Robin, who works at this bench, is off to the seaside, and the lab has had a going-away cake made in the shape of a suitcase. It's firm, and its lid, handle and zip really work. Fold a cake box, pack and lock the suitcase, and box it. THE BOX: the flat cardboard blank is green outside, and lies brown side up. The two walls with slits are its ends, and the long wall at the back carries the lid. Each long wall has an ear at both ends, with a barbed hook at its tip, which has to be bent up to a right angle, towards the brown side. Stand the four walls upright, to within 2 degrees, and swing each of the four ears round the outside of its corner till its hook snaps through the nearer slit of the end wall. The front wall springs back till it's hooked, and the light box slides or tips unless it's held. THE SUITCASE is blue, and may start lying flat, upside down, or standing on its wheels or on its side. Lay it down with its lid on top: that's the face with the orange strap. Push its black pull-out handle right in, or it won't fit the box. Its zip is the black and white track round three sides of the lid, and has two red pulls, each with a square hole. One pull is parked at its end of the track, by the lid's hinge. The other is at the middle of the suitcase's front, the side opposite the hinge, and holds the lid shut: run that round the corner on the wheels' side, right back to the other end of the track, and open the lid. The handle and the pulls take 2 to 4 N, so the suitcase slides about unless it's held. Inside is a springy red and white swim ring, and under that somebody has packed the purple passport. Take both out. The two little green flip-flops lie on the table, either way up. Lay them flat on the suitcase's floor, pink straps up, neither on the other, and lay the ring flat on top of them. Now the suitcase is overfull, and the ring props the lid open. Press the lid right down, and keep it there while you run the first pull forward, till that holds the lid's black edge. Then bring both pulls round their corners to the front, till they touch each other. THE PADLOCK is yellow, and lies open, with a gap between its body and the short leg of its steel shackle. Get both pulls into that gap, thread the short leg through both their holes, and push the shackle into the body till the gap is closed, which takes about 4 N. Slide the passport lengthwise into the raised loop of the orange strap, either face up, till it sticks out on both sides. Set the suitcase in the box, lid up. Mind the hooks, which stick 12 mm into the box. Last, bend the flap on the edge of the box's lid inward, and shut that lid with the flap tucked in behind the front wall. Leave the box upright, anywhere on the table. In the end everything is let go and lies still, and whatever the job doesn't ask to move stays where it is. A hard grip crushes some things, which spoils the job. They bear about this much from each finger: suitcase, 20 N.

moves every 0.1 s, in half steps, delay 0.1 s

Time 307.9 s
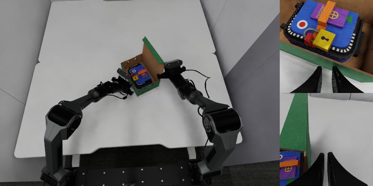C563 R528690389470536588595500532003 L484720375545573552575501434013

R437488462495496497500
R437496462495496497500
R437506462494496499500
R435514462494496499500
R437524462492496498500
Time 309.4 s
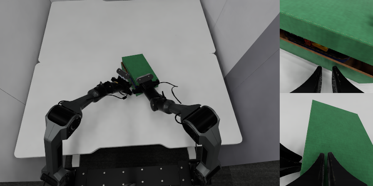C563 R497705375464544582592499540003 L483721375544573552575501434013

R497554485491496496500
R501552484491496496500 L493492496
R504550482489498496500 L484486490
R508550481487498495500 L476480487
R510550480485498493500 L470482486
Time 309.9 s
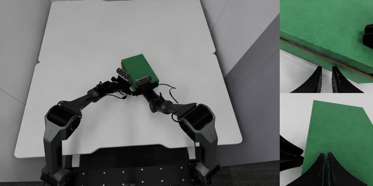C563 R495710374463545581591499541003 L483719374545572552575501434013

R512550480485498493500 L470494486
R515554479483500492500 L478498487
R517560477481500492500 L482504490
R517562477481500492500 L483508492
R520564476479500492500 L485508493
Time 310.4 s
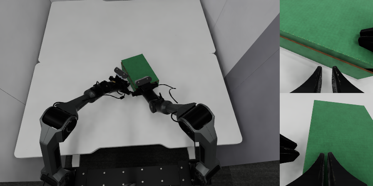C563 R495711374463546581591500542003 L481716373545572553575502433013

R520566474479500492500 L485508493
R522564474480500490500 L485510493
R522562474480500490500 L487510495
R520558474481500492500 L490506498
R520556476481500492500 L494502501
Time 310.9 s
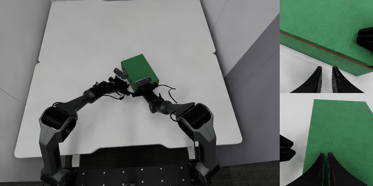C563 R495713374463547580591499542003 L481716372545573552575501434013

R521554476481500492500 L496500501
R520556476481500492500
R521554476481500492500
R516542481485500493500
R514538483487500495500
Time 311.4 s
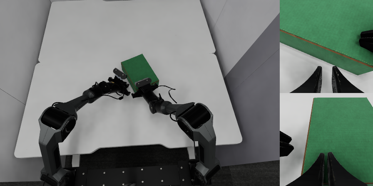C563 R496714373464549579591499542003 L480717372545573551575500434013

R514538483487500495500
R509516488491500496500 L480498490500500500538
R506494493495500497500 L458494479500500500538
R508482490497500497540 L442476473500500500523
R509470488498500500540 L440458473
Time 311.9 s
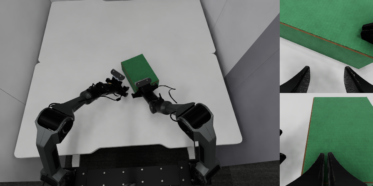C563 R496714372464550579591499542003 L477716370545573551575500434046

R508460490502502500534 L444448474
R516448473504502501515 L445446470
R521434458507502504505 L445448470
R524428456509502506500 L447454470
R518434473509502506500 L462470478
